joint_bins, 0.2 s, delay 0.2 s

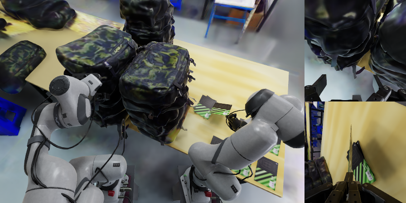R joints -55 25 4 -141 109 133 -76, 416 -538 167, 80 13 -58, -57 -9 -81, 3. L joints 4 -63 6 -162 1 125 7, 345 298 520, 44 -3 -90, 0 -100 3, 88. Camera -126 1 1250, 53 1 -85, 1 -100 -1

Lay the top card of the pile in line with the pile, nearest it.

122 132 123 132 115 123 130 0 128 128 128 128 128 128 128 255
